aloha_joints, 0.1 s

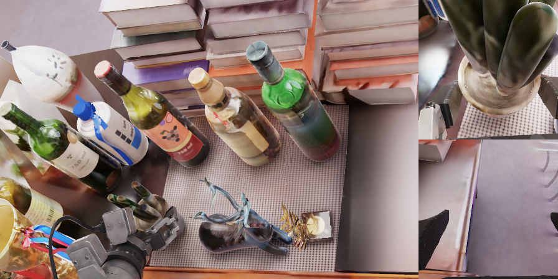R joints -93 72 28 113 13 -27 1, 409 -226 151, 78 9 -62, 14 -99 4, 100. L joints 75 -41 10 -100 -64 -9 -48, 382 360 65, 69 28 -67, 38 -93 0, 67. Camera 155 -212 859, 37 50 -78, 22 -87 -45
[1.308, -0.715, 0.179, -1.745, -1.117, -0.158, -0.845, 0.67, -1.628, 1.259, 0.496, 1.980, 0.235, -0.467, 0.018, 1.00]

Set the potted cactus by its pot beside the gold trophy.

[1.299, -0.740, 0.188, -1.699, -1.103, -0.173, -0.826, 0.27, -1.628, 1.259, 0.496, 1.980, 0.235, -0.467, 0.018, 1.00]
